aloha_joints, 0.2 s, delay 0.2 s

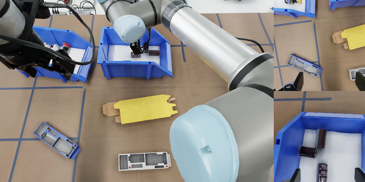R joints 115 -48 62 -104 -112 112, 684 -21 143, 14 -33 -93, -99 -8 -12, 88. L joints -93 -75 -99 -92 88 4, 395 212 370, 7 -3 -100, -13 -99 3, 88. Camera 152 2 771, 44 -1 -90, -2 -100 0
[-1.623, -1.313, -1.725, -1.609, 1.540, 0.069, 1.00, 2.004, -0.835, 1.076, -1.814, -1.948, 1.948, 1.00]

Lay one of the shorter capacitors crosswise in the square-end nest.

[-1.623, -1.313, -1.725, -1.609, 1.540, 0.069, 1.00, 2.032, -0.791, 1.046, -1.832, -1.971, 2.058, 1.00]
